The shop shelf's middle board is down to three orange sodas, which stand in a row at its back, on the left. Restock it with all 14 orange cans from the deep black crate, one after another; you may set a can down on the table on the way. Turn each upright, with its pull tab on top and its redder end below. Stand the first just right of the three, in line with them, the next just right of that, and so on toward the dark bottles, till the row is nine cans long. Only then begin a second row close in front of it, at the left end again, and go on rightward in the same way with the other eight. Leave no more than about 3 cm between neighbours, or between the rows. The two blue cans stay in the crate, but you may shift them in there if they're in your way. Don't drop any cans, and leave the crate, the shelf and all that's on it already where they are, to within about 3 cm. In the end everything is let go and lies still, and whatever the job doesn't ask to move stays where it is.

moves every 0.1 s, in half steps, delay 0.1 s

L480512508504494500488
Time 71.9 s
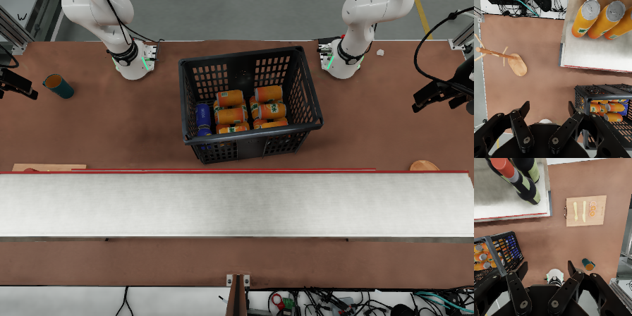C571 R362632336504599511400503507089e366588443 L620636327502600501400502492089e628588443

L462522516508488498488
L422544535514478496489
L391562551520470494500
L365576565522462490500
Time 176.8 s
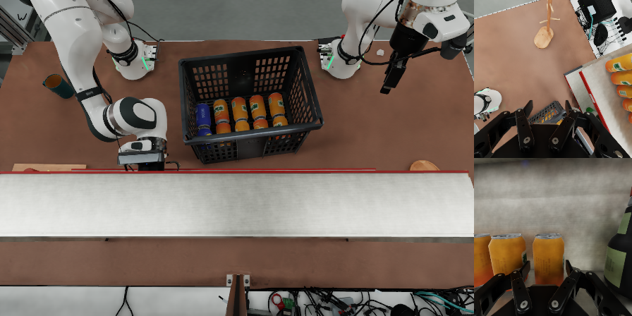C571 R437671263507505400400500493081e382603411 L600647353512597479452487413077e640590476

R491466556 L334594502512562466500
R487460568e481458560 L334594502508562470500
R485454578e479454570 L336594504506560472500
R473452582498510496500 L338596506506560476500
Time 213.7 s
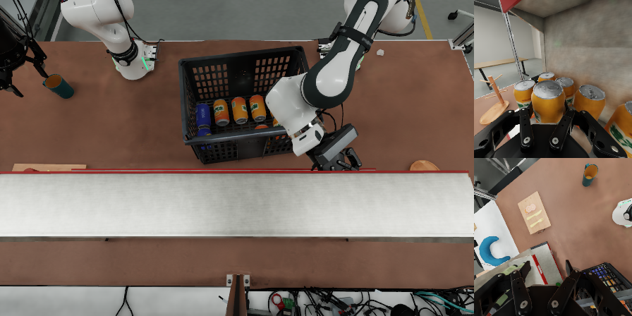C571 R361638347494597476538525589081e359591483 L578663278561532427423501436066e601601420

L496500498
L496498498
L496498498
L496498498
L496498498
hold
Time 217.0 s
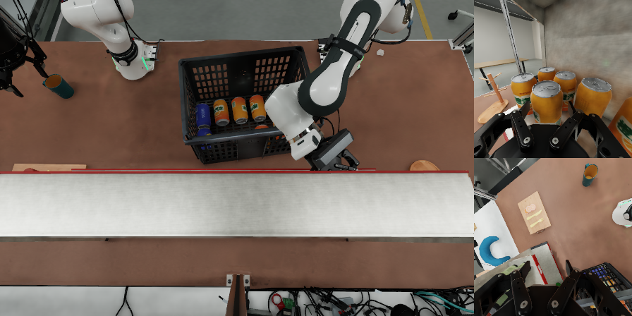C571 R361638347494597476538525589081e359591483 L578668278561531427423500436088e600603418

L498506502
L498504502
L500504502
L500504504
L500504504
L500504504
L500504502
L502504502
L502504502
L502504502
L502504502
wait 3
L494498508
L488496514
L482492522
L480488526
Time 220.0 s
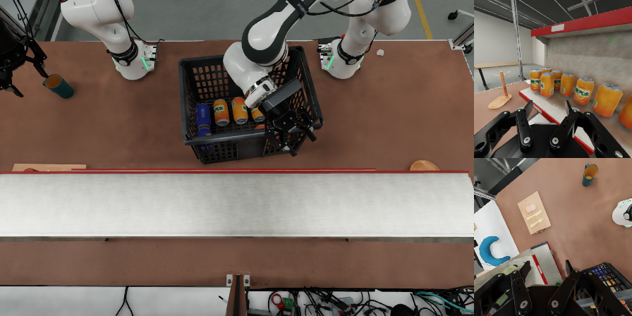C571 R361638347494597476538525589081e359591483 L545660312559520422421491439077e594600430

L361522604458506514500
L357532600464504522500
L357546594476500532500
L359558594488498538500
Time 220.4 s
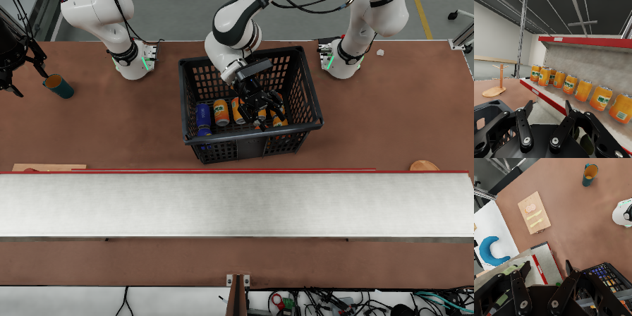C571 R361638347494597476538525589081e359591483 L525665332554512416421473445077e585604434

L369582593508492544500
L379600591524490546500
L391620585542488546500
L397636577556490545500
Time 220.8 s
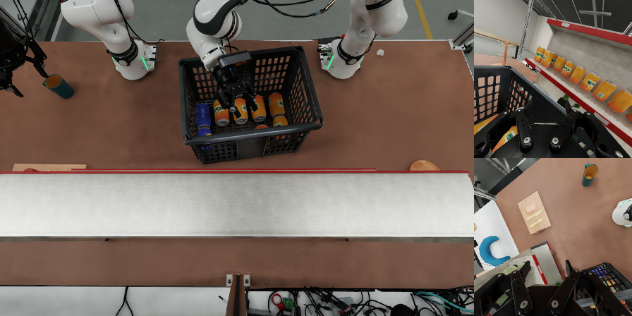C571 R361638347494597476538525589081e359591483 L506678349550529418429459443077e577610435

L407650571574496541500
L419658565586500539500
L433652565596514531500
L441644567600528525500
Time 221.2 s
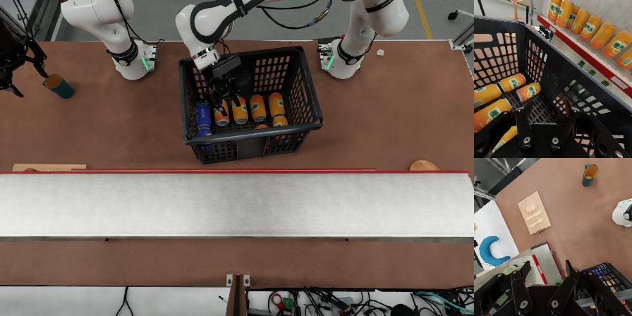C571 R361638347494597476538525589081e359591483 L493701363540568438439470427077e575613431

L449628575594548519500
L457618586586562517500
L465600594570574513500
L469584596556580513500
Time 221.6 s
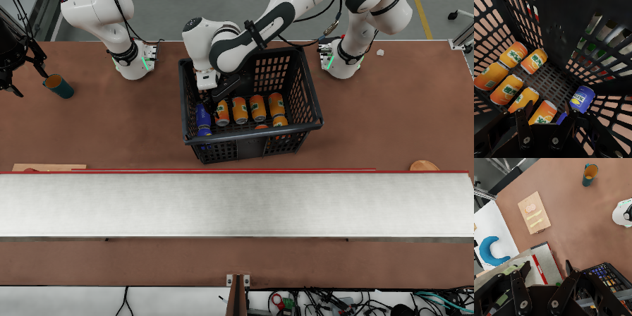C571 R361638347494597476538525589081e359591483 L485720374519594472424496435077e580614422

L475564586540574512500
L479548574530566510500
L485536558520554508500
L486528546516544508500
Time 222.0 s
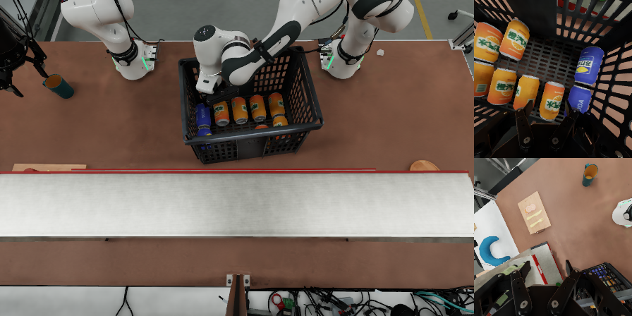C571 R361638347494597476538525589081e359591483 L480729386506599488406501465077e584614417

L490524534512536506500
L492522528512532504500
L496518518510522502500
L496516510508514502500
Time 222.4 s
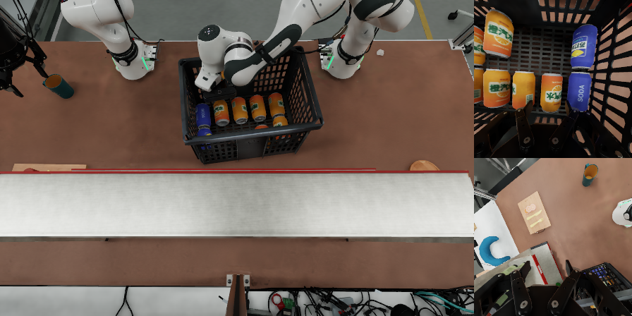C571 R361638347494597476538525589081e359591483 L479731392501600492402500481077e585613416

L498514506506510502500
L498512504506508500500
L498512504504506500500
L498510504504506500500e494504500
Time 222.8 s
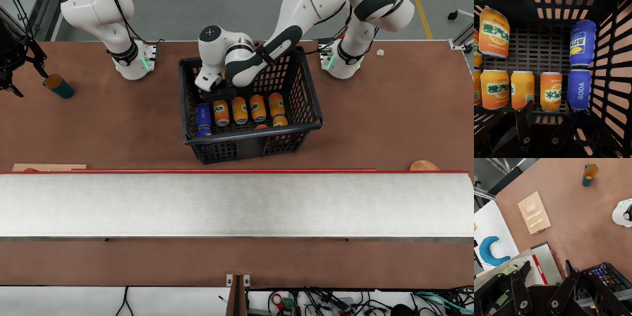C571 R361638347494597476538525589081e359591483 L479731392500600493401499484077e585614415

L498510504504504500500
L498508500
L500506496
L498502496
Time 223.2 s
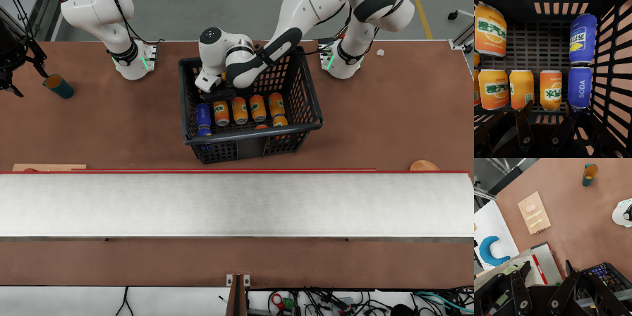C571 R361638347494597476538525589081e359591483 L479732393500600495401499486077e585614415

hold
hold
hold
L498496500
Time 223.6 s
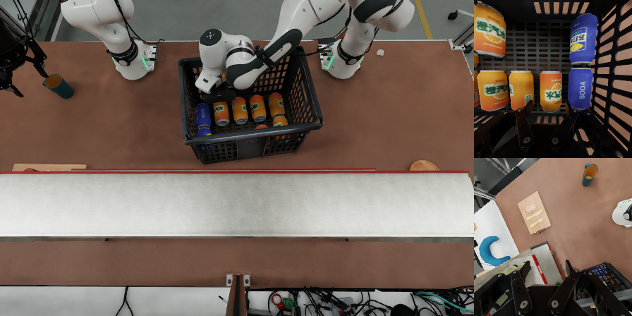C571 R361638347494597476538525589081e359591483 L479733393500600496401499486077e585614415

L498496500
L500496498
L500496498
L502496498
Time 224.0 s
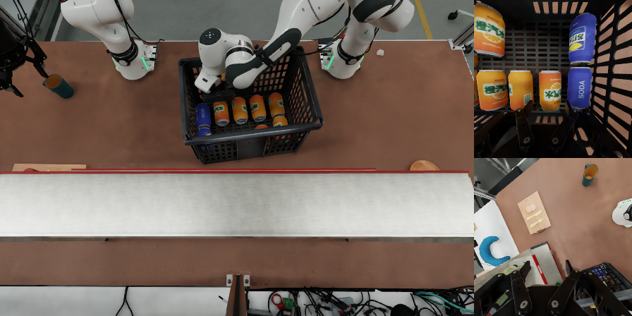C571 R361638347494597476538525589081e359591483 L478733393500600495401499487077e585614415

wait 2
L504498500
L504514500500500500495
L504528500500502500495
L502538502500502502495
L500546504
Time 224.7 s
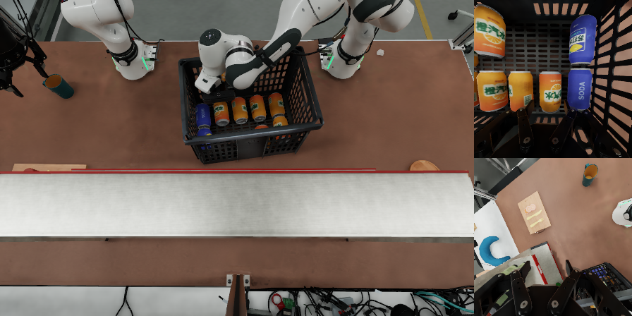C571 R361638347494597476538525589081e359591483 L479733392500600495401499486072e584614415

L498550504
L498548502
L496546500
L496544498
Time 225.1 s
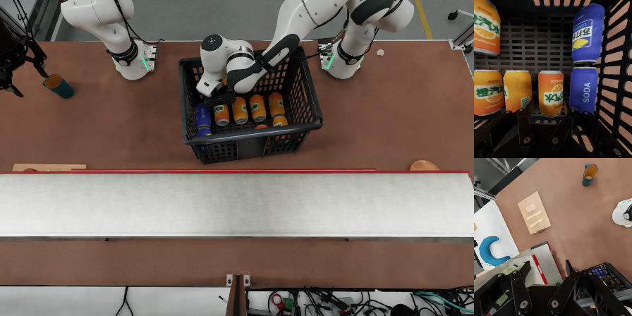C571 R361638347494597476538525589081e359591483 L479739393500600496401499486072e583616414

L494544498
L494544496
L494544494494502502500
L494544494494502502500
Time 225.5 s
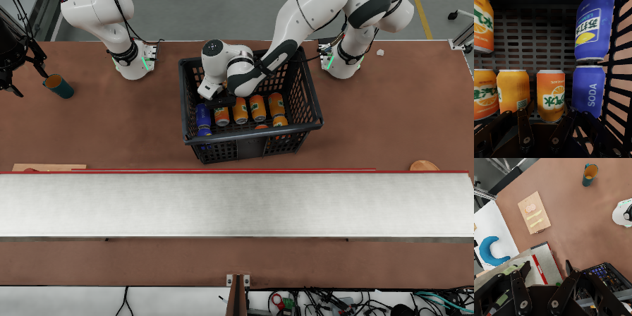C571 R361638347494597476538525589081e359591483 L479744393500600497401499487072e582618413

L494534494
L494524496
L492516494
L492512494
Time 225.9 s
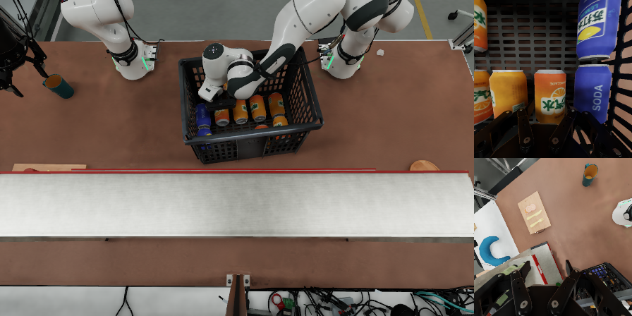C571 R361638347494597476538525589081e359591483 L479747393499600497401499487072e581620413

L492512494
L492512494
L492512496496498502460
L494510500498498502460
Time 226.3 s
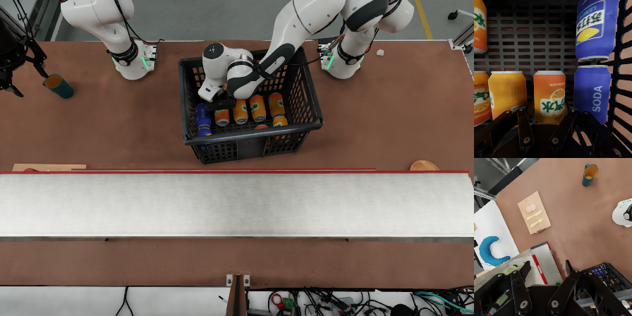C571 R361638347494597476538525589081e359591483 L479747393499600495401499488071e581620413

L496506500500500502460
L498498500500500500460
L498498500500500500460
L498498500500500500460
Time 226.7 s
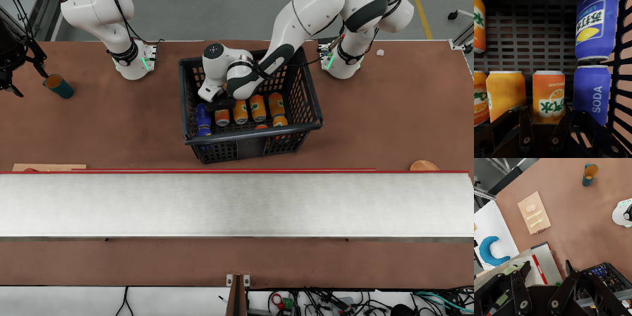C571 R361638347494597476538525589081e359591483 L479748393499600495401498487066e580620413

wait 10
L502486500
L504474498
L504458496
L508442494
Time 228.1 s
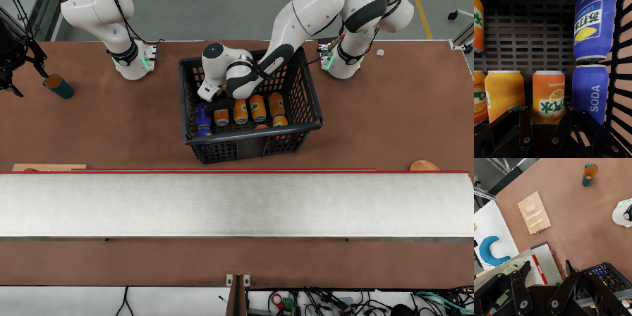C571 R361638347494597476538525589081e359591483 L478747393498600495401498488066e580620413

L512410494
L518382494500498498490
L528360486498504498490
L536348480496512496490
